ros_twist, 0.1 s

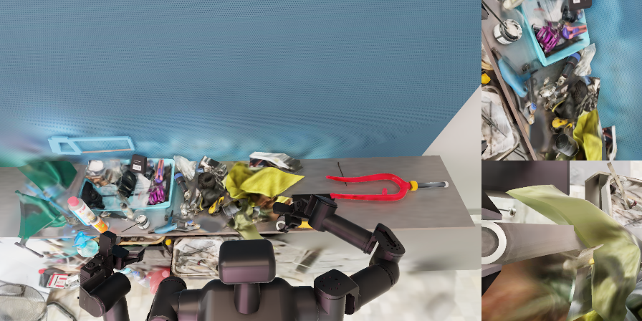R 400 -164 191, 0 47 -88, 100 0 0, 47. L 257 432 398, 74 -33 -59, -41 -91 0, 107. Camera -128 -3 1482, 57 2 -82, -1 -100 -3

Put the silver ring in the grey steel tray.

right_twist: {linear: {x: 0.007, y: 0.001, z: 0.025}, angular: {x: 0.01, y: -0.03, z: -0.01}}
right_gripper: {position: 0.002}
left_twist: {linear: {x: 0.000, y: 0.000, z: 0.000}, angular: {x: 0.00, y: 0.00, z: 0.00}}
left_gripper: {position: 0.107}
